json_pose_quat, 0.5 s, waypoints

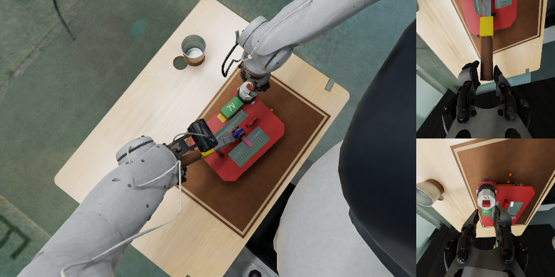R 321 -224 162, 0 1 -100, -99 14 0, 33. L 335 77 250, -3 -21 -98, -93 35 -5, 28. Camera 224 105 1109, 10 -14 -98, -80 -60 0
{"right": {"position": [0.321, -0.224, 0.162], "rotation": [0.004, -0.657, 0.754, 0.004], "gripper": 0.033}, "left": {"position": [0.335, 0.077, 0.250], "rotation": [0.070, 0.563, -0.820, 0.078], "gripper": 0.028}}

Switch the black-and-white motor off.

{"right": {"position": [0.308, -0.263, 0.162], "rotation": [0.005, -0.651, 0.759, 0.003], "gripper": 0.034}, "left": {"position": [0.325, 0.054, 0.250], "rotation": [0.073, 0.561, -0.820, 0.080], "gripper": 0.022}}
